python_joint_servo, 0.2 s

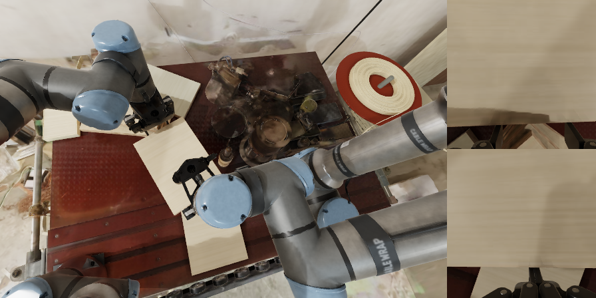R joints 5 -70 -133 -65 84 74, 138 -30 148, 11 4 -99, 35 -94 0, 0. L joints -109 -96 -110 -69 86 141, 394 67 140, -12 -4 -99, -35 94 0, 67. Camera 83 -1 748, 30 -19 -93, -24 -96 12
right.servo_j([0.080, -1.222, -2.322, -1.135, 1.459, 1.289])
right.gripper.move(0.000)
left.servo_j([-1.901, -1.678, -1.921, -1.212, 1.494, 2.453])
left.gripper.move(0.067)

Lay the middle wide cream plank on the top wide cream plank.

right.servo_j([0.154, -1.206, -2.349, -1.133, 1.445, 1.399])
left.servo_j([-1.937, -1.659, -1.963, -1.197, 1.493, 2.452])
left.gripper.move(0.066)
